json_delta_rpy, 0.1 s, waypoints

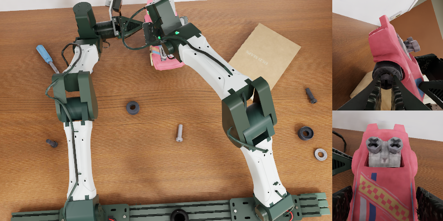R 556 16 144, 70 9 -71, 13 -99 1, 87. L 606 96 99, 13 -99 -2, -47 -8 88, 18. Camera 16 28 886, 33 -1 -94, -5 -100 -1

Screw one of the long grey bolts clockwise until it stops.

{"right": {"position": {"x": -0.7, "y": 0.8, "z": -4.8}, "rotation": {"roll": -0.8, "pitch": 0.8, "yaw": 0.2}, "grip": 0.80}, "left": {"position": {"x": -0.1, "y": 0.1, "z": 0.0}, "rotation": {"roll": 4.5, "pitch": -30.3, "yaw": -1.9}, "grip": 0.15}}
